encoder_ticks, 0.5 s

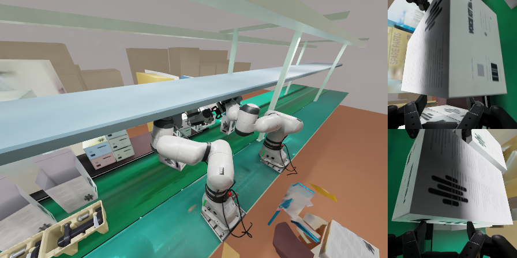R joints -95 -81 88 -139 130 90 -155, 609 -227 199, 56 49 -67, 78 -4 63, 71. L joints -139 -78 98 -120 138 133 -1, 615 -67 200, 70 -42 -57, -62 3 -78, 70. Camera -245 678 790, 67 -52 -53, -61 -79 1
965,1127,3045,468,3528,3076,283,71,471,1158,3166,681,3615,3557,2035,70

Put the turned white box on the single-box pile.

806,1123,3072,643,3548,3033,273,70,333,1129,3178,861,3592,3565,2068,70
